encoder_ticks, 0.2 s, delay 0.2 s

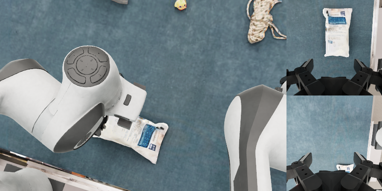R joints 0 -40 0 -154 0 113 44, 332 -250 305, -1 0 -100, -100 -1 1, 85. L joints -14 -36 -20 -169 -16 134 28, 268 92 185, 1 0 -100, -100 5 -1, 85. Camera 125 -43 1022, 23 8 -97, 32 -95 0
2049,1598,2049,300,2047,3338,2552,85,1888,1641,1822,125,1870,3578,2369,85

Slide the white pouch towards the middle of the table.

2049,1598,2049,300,2047,3338,2552,85,1868,1800,1760,109,1838,3746,2323,85
